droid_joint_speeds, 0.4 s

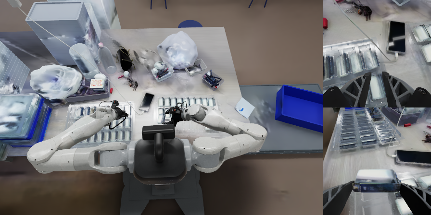R joints -44 -21 14 -121 47 20 23, 317 -38 129, 16 76 -62, 97 -22 -2, 72. L joints 72 5 -51 -133 -108 31 28, 359 245 162, 50 -23 -84, -26 -96 11, 18. Camera -164 -14 1232, 46 0 -89, -3 -100 -2

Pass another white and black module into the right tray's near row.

[-0.27, 0.49, 0.19, 0.49, -0.20, -0.84, 0.80, 0.60, 0.03, 0.33, 0.22, 0.63, 0.23, -0.19, -0.83, 0.76]
